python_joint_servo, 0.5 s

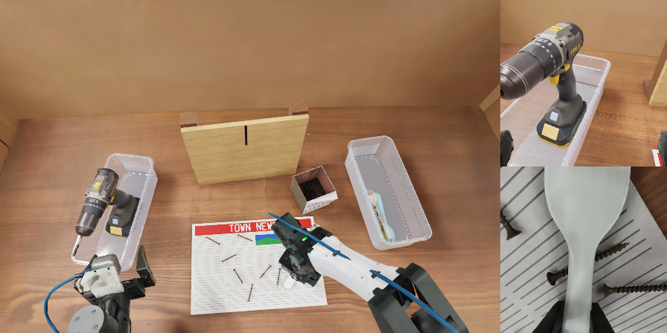R joints 35 97 49 -40 1 71, 220 -105 16, 2 0 -100, -61 -79 -1, 16. L joints 22 10 15 -20 13 2, 224 303 209, 96 17 -24, 18 -98 2, 95. Camera 45 21 933, 47 -1 -88, -3 -100 -1
right.servo_j([0.605, 1.692, 0.849, -0.705, 0.011, 1.242])
right.gripper.move(0.016)
left.servo_j([0.381, 0.168, 0.268, -0.354, 0.221, 0.040])
left.gripper.move(0.095)

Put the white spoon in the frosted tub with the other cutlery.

right.servo_j([0.577, 1.614, 0.919, -0.893, 0.011, 1.189])
right.gripper.move(0.000)
